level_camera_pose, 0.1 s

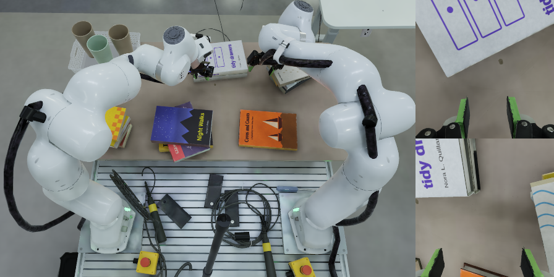R 215 1064 763, -27 96 -3, 96 27 2, 87. L -24 1059 737, 23 95 23, 94 -16 -28, 45. Camera 1171, 0 92 40, 100 0 0
R554766441473596497596527502087 L494765434523595523594484472045

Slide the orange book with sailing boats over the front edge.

R557766432480598499598520499088 L497765427516594530594495465046
